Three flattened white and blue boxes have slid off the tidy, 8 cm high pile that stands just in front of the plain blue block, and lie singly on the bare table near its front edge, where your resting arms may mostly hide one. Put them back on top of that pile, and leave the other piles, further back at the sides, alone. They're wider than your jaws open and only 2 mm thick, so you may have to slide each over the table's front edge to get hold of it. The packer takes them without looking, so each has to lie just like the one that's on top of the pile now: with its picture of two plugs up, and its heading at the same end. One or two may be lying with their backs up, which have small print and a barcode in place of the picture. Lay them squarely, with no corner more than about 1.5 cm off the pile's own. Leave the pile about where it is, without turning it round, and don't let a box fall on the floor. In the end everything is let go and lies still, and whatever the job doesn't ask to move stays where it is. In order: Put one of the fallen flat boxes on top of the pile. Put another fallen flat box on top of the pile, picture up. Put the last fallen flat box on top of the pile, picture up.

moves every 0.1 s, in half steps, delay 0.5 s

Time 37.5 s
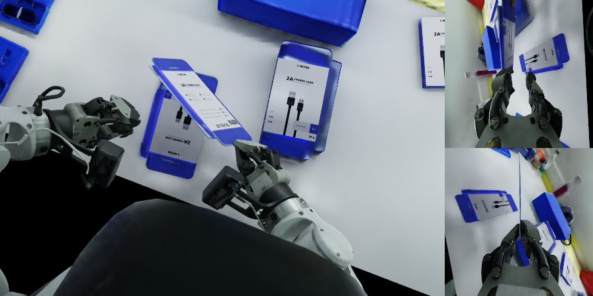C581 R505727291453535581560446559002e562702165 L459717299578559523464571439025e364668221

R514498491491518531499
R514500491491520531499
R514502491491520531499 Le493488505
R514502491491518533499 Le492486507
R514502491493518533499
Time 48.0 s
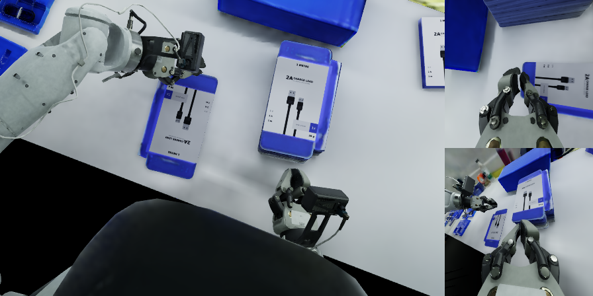C581 R528731279494529596588546492000e527692142 L488752332576565502485520403000e396685270

L500516504
L504508500
L504510499e501488515
L502512499498500501500e502486516
L496516501
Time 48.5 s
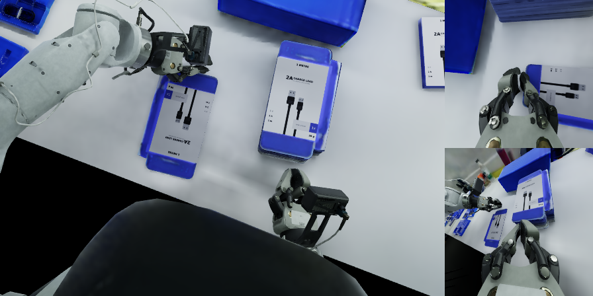C581 R528731279494529596588546492000e527692142 L491757334576565499487515402000e401683275

L497510503
L497510499
L497510497
L497510497
L497510497
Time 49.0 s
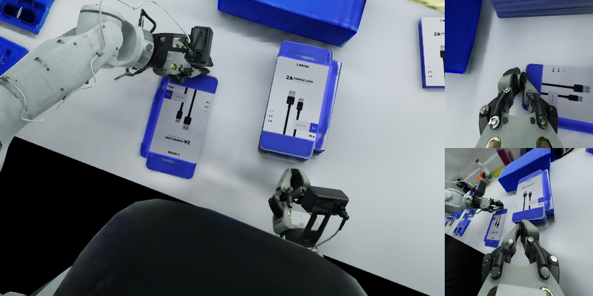C581 R528731279494529596588546492000e527692142 L491760334576565499487513402000e402682278

L497510497
L497510497
L496510495
L492506486
L490504478499498503500
L487504466
L489504459
L489504455e464488490
L489504453e465484492
L487506454
